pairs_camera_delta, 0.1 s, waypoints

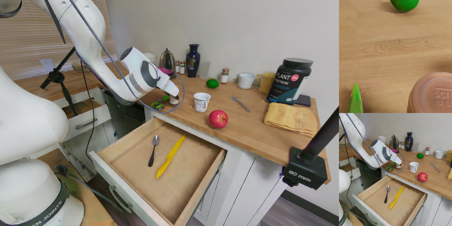R 23 -93 755, 55 36 75, 64 40 -66, 47. Camera 376, -1 -85 -53

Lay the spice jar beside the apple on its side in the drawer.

position x=-3 y=-14 z=-12 rotation rx=+0.1 ry=-0.1 rz=+0.2 grip=-10
